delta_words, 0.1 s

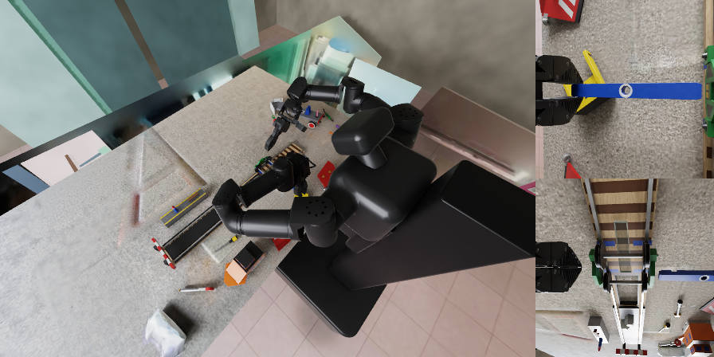R -9 896 746, -52 69 -50, -48 -72 -50, 0. L 161 932 483, 19 96 -19, 70 0 71, 18. Camera 996, -1 85 52, 100 1 0

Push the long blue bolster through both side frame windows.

R left 15 down 12 near 3 tipright 2 L left 3 away 1 tipleft 1 close 18
